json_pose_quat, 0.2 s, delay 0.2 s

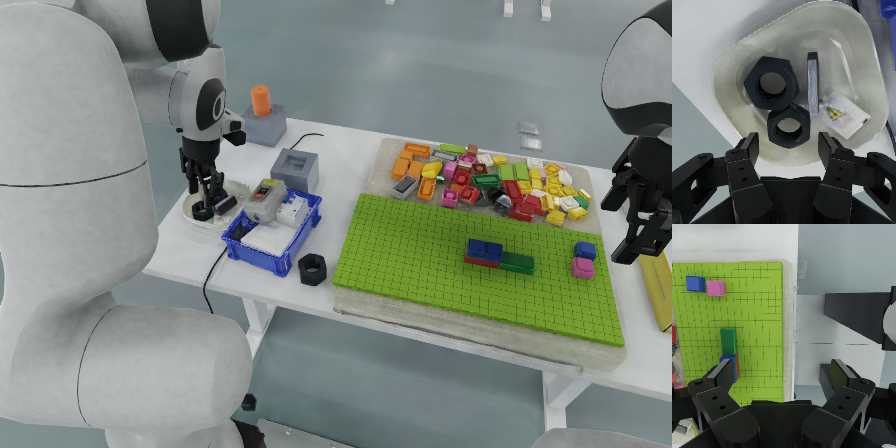R 332 -247 267, 1 1 -100, -100 -1 -1, 85. L 480 479 12, -22 14 -97, -50 -87 -1, 53. Camera -115 2 679, 65 18 -74, 26 -96 0
{"right": {"position": [0.332, -0.247, 0.267], "rotation": [0.008, -0.710, 0.704, -0.002], "gripper": 0.085}, "left": {"position": [0.480, 0.479, 0.012], "rotation": [0.038, -0.958, 0.256, 0.125], "gripper": 0.053}}

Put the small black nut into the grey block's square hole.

{"left": {"position": [0.480, 0.479, 0.011], "rotation": [0.035, -0.958, 0.254, 0.129]}}
